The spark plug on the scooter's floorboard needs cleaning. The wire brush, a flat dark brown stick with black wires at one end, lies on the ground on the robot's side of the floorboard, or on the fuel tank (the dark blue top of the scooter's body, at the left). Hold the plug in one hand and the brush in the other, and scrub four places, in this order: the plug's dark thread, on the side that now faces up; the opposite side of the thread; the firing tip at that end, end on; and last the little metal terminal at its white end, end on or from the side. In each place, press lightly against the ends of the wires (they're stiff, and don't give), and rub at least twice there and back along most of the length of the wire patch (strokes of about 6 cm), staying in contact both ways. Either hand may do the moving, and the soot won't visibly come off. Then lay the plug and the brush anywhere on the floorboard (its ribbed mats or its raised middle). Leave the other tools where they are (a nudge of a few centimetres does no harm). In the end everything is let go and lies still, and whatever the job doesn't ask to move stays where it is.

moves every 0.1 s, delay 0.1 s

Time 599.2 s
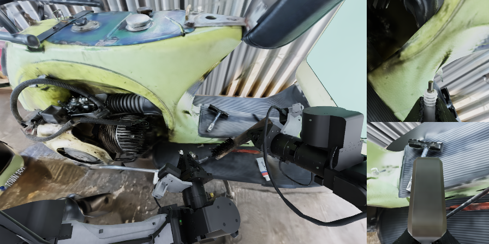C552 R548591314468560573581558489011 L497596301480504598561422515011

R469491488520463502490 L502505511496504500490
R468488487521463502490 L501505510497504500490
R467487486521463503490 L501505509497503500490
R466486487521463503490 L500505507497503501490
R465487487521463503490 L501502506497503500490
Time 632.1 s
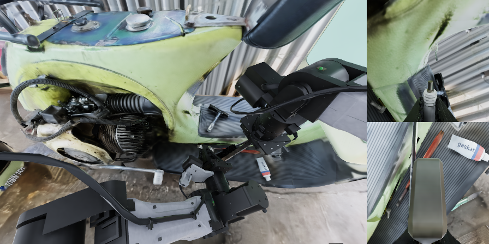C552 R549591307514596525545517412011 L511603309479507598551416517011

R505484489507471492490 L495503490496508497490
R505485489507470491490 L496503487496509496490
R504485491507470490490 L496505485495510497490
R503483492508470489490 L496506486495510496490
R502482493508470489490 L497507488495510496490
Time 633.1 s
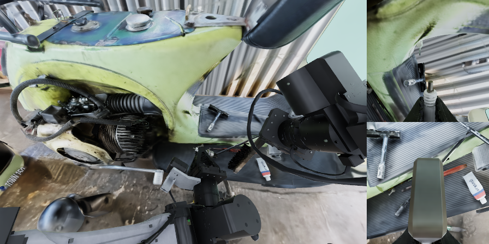C552 R551576303502585553588523459011 L508592301498513599536408513011

R488472494510470492490 L508503497493513492490
R485471493511469493490 L507504496494514492490
R481468493512468495490 L506505495494514491490
R478466492512467497490 L507505493494514491490
R477465493512466497490 L509503493495513490490
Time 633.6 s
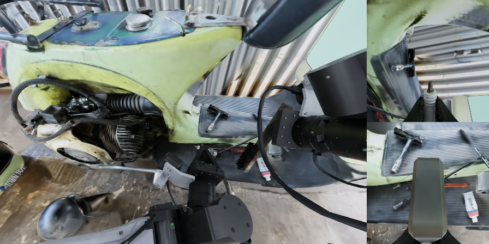C552 R549568301493578562598518489011 L509586299513517598525404514011

R476464494512466497490 L510502493495513490490
R477463495513466498490 L510504494495512491490
R478462496514466498490 L511504494495511492490
R480460497515467498490 L511505496496510492490
R480459498516467497490 L511506497496509493490
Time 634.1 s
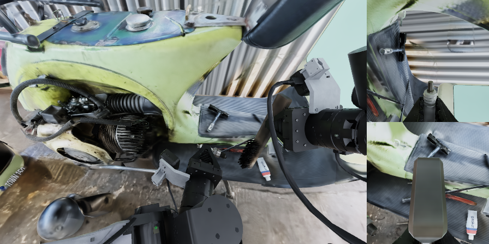C552 R544560300476573564597512523011 L511581297525518595513402515011

R478458498517469497490 L511507498496509494490
R478461498516472498490 L511506499496508495490
R480468498513477499490 L509507499497507496490
R480474497510482500490 L509508500498506498490
R480480496508485500490 L508509500498505499490
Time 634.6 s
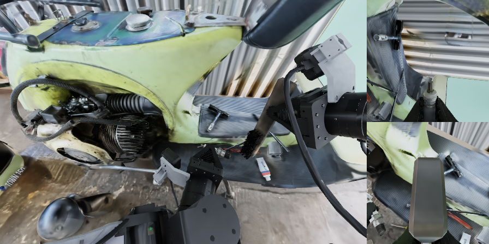C552 R541550300462565565588503548011 L513579296532518593506402517011

R479483496507487501490 L507509501498504499490
R478484496506488502490 L506508501499504499490
R478484496505489502490 L506508501499504500490
R479484497505490502490 L506508501499504500490
R480483497506490502490 L506507501499504499490
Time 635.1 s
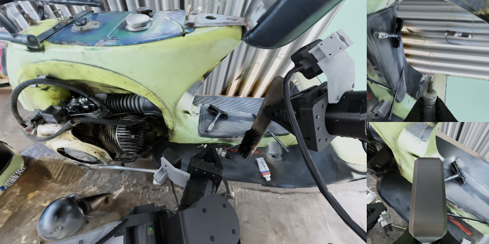C552 R538549299458564565584501554011 L513579296533519593505402518011

R483485498505491502490 L505507502499503499490
R486485499505493502490 L503506502
R488486500505493502490 L501507502
R489486500505494502490 L500508502
R490487501505494502490 L500507501
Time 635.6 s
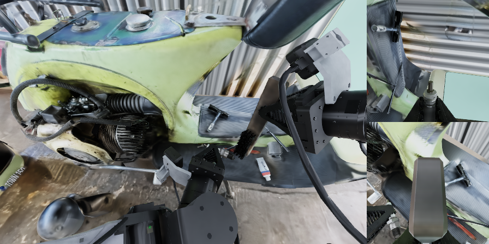C552 R535548298456563563582501557011 L515579296536519591503402519011

R490487501505494502490 L500506501
R491488501504495502490 L501505500
R492492500503495501490 L501505500
R494496499501496501490 L501504500
R497500498 L500501500
